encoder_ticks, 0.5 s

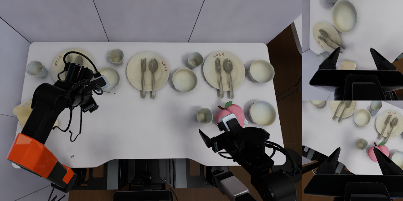R joints 20 69 -69 47 6 -3, 213 -231 211, 60 29 -74, 43 -90 -1, 93. L joints -22 112 -115 77 5 37, 330 216 156, 28 -4 -96, -82 -53 -22, 93. Camera 152 -2 850, 23 -2 -97, 1 -100 2
2274,2839,1269,2587,2113,2013,93,1801,3320,741,2923,2099,2474,93

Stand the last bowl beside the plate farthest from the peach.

2274,2839,1269,2587,2113,2013,94,1843,3100,988,2801,2086,2286,94
